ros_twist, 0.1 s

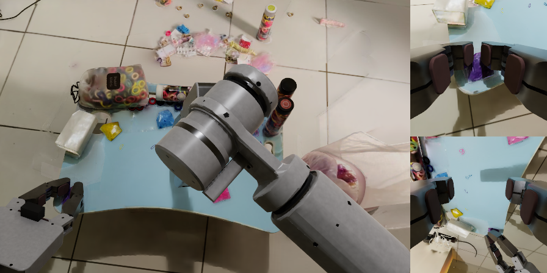R 535 -26 127, 16 18 -97, -99 0 -17, 101. L 493 246 20, 68 -26 -69, -35 -94 1, 24. Base. Camera 276 -34 884, 37 -6 -93, -4 -100 5

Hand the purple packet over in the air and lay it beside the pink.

right_twist: {linear: {x: 0.000, y: 0.000, z: 0.000}, angular: {x: 0.00, y: 0.00, z: 0.00}}
right_gripper: {position: 0.101}
left_twist: {linear: {x: -0.022, y: 0.007, z: -0.006}, angular: {x: 0.00, y: 0.00, z: 0.00}}
left_gripper: {position: 0.024}
cmd_vel: {linear: {x: 0.000, y: 0.000}, angular: {z: 0.00}}
